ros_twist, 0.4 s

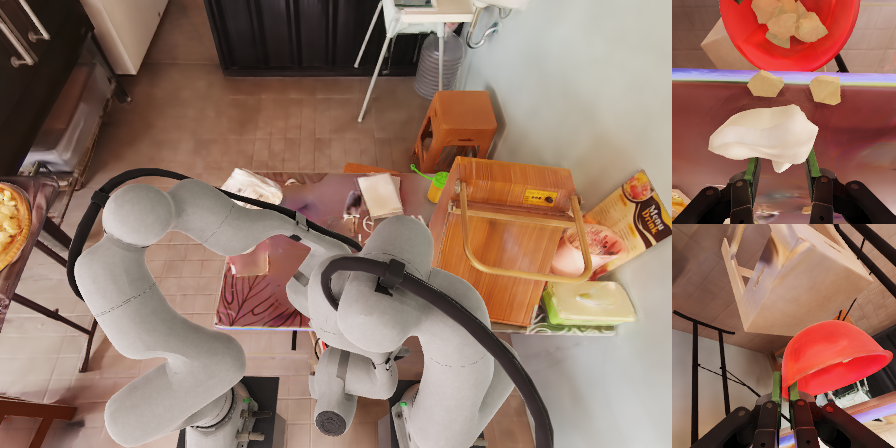R 162 -75 -46, 61 -18 -77, 54 80 25, 5. L 291 -36 29, 40 -3 -92, -6 100 -5, 41. Camera -106 -15 1124, 52 0 -85, 2 -100 1

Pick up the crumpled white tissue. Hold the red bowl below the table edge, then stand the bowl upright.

right_twist: {linear: {x: 0.000, y: 0.000, z: 0.000}, angular: {x: 0.00, y: 0.00, z: 0.01}}
right_gripper: {position: 0.000}
left_twist: {linear: {x: -0.024, y: 0.000, z: -0.001}, angular: {x: 0.00, y: 0.00, z: 0.00}}
left_gripper: {position: 0.000}
